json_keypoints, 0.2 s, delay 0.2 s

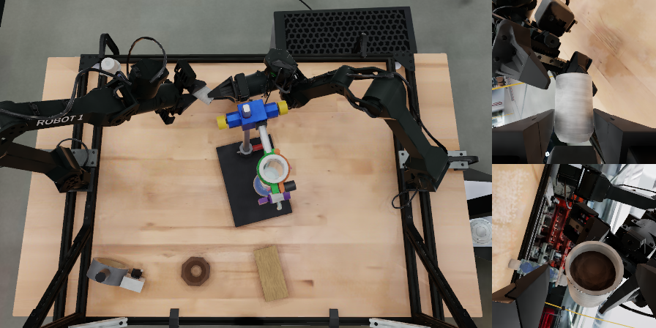R 201 90 125, -28 96 2, -32 -11 94, 62. L 212 122 132, 42 -69 -59, -35 48 -81, 38. Camera -160 -3 949, 21 1 -98, 0 -100 -1
{"right": {"points": [234.5, -25.4, 122.4, 213.8, 94.4, 86.0, 187.8, 85.2, 163.4]}, "left": {"points": [161.3, 204.4, 202.9, 201.9, 135.8, 108.7, 222.2, 108.3, 155.1]}}

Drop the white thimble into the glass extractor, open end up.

{"right": {"points": [232.6, -17.8, 122.6, 211.8, 102.0, 86.4, 186.0, 92.6, 164.3]}, "left": {"points": [161.4, 204.3, 202.8, 208.6, 126.7, 123.7, 215.6, 117.2, 139.8]}}
